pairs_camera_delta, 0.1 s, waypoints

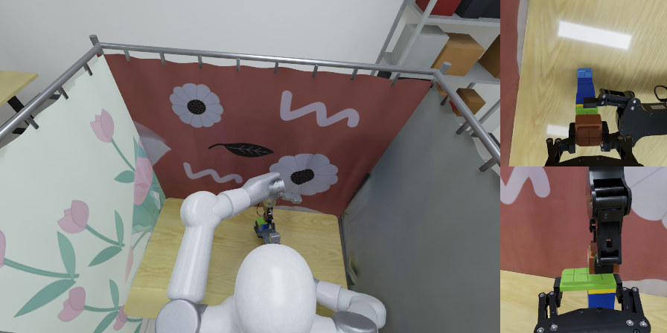R 67 281 1184, -22 -77 60, 97 -16 16, 63. L 82 242 1158, -3 63 78, 22 76 -61, 31. Camera 1230, 3 -63 -77

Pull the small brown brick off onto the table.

R: position x=+0 y=+0 z=+0 rotation rx=+0.0 ry=-0.1 rz=+0.1 grip=-11 | L: position x=-10 y=-1 z=-2 rotation rx=-0.1 ry=+0.0 rz=-0.1 grip=-11
